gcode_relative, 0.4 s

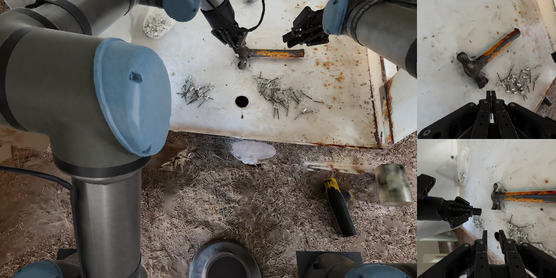R 627 -223 152, 0 74 -67, 0 -67 -74, 25. L 645 -87 90, -15 -46 -88, -56 -69 46, 4. Camera 76 -5 750, 38 1 -92, 1 -100 -1

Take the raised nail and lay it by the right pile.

T2 G91 G1 X9.8 Y-48.3 Z16.3 A-8.0 B9.6 C17.8 S0.0
